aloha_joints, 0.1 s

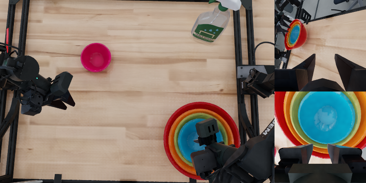R joints 55 96 79 -68 22 36, -224 -227 155, 14 35 -92, -93 -27 -25, 33. L joints -12 56 48 -34 16 69, -107 176 223, -42 -63 -65, -20 76 -62, 36. Camera -193 -28 929, 18 0 -98, 2 -100 1
[-0.206, 0.982, 0.843, -0.591, 0.279, 1.197, 0.45, 0.958, 1.673, 1.374, -1.184, 0.383, 0.623, 0.42]

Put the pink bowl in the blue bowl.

[-0.203, 0.966, 0.841, -0.609, 0.283, 1.202, 0.45, 0.733, 1.638, 1.358, -1.111, 0.364, 0.345, 0.46]
